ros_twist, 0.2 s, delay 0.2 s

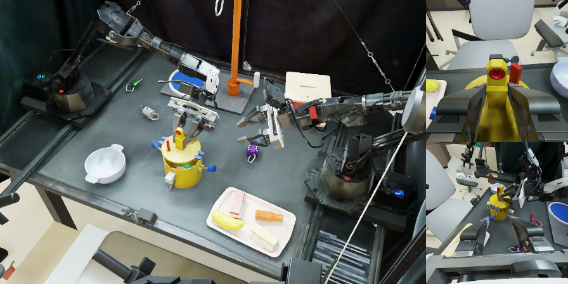R -81 -176 206, -33 87 -37, 93 37 3, 45. L -125 -14 149, -92 8 -39, 9 100 0, 24. Camera -772 -386 948, 62 26 -74, 39 -92 0

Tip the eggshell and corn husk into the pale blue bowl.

right_twist: {linear: {x: 0.067, y: 0.129, z: -0.102}, angular: {x: 0.07, y: 0.08, z: 1.05}}
right_gripper: {position: 0.046}
left_twist: {linear: {x: 0.133, y: 0.119, z: -0.039}, angular: {x: 0.04, y: 0.01, z: 0.75}}
left_gripper: {position: 0.000}
